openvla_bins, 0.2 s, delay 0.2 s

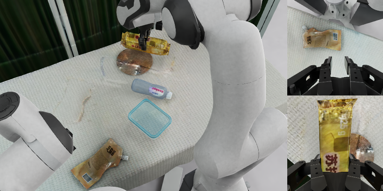R 8 -229 1228, 1 56 83, -26 80 -54, 44. L -241 178 821, 8 48 87, -69 66 -30, 27. Camera 981, 0 -55 -83

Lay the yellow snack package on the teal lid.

128 128 128 128 128 128 13 128 128 128 128 128 128 82
